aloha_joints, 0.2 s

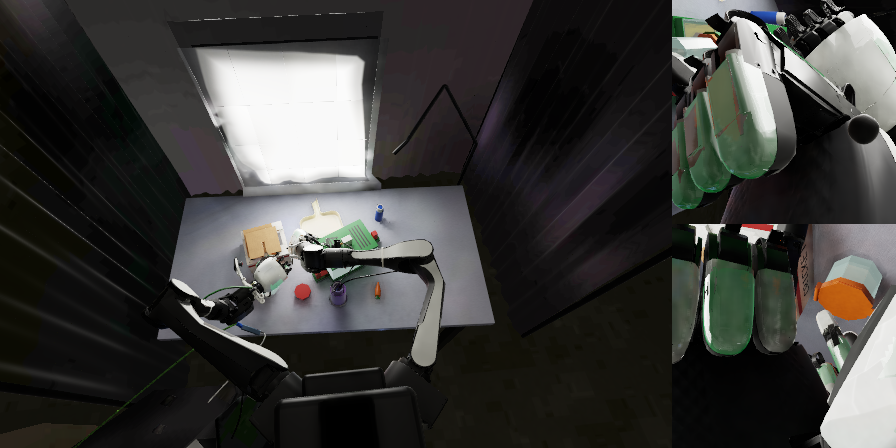R joints -6 -101 65 -49 -59 -33, 408 53 151, -32 -4 -95, -77 -57 28, 60, tips 47 113 72, 48 29 76, 23 73 8, 36 71 -7, 49 71 -22. L joints 72 -40 43 5 -67 95, 376 209 129, 26 -20 -94, 53 -79 31, 50, tips 26 -110 77, 27 -33 81, 18 -73 13, 35 -70 1, 50 -70 -13. Camera -133 8 1280, 51 -2 -86, -9 -100 -2
[1.253, -0.699, 0.745, 0.083, -1.177, 1.665, 0.53, 0.026, -0.110, 0.077, 0.027, -0.033, 0.081, 0.018, -0.073, 0.013, 0.035, -0.070, 0.001, 0.050, -0.070, -0.013, -0.105, -1.755, 1.126, -0.860, -1.038, -0.582, 0.62, 0.047, 0.113, 0.072, 0.048, 0.029, 0.076, 0.023, 0.073, 0.008, 0.036, 0.071, -0.007, 0.049, 0.071, -0.022]

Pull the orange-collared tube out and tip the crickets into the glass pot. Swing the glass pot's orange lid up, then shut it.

[1.337, -0.722, 0.764, 0.117, -1.261, 1.696, 0.48, 0.026, -0.110, 0.077, 0.027, -0.033, 0.081, 0.018, -0.073, 0.013, 0.035, -0.070, 0.001, 0.050, -0.070, -0.013, -0.116, -1.854, 1.229, -0.861, -1.063, -0.595, 0.59, 0.047, 0.114, 0.072, 0.047, 0.028, 0.076, 0.023, 0.073, 0.008, 0.036, 0.071, -0.007, 0.049, 0.071, -0.022]
